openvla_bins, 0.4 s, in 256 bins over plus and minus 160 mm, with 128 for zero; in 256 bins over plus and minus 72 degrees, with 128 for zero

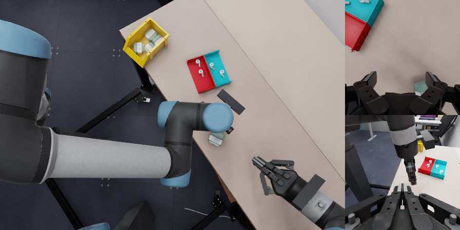R 260 143 687, -63 -53 57, 70 -70 13, 1. L 157 10 846, 15 1 99, 73 67 -12, 85. Camera 914, 0 -18 -98

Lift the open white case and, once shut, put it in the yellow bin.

128 128 129 128 127 128 0 128 143 126 128 127 124 255
